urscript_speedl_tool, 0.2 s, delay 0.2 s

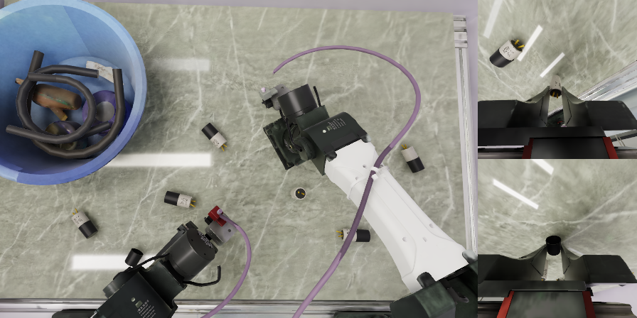R 136 676 80, -13 98 15, 86 4 51, 31. L -94 643 -136, 20 97 16, 71 -3 -71, 26. Camera 701, 3 99 10, 100 -3 0

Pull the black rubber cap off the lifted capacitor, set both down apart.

speedl(in_tool([-0.003, -0.003, -0.002, 0.01, -0.01, -0.02]), a=5) # right
rq_move(255) # right
speedl(in_tool([0.002, -0.003, 0.001, 0.00, 0.00, 0.00]), a=5) # left
rq_move(255) # left
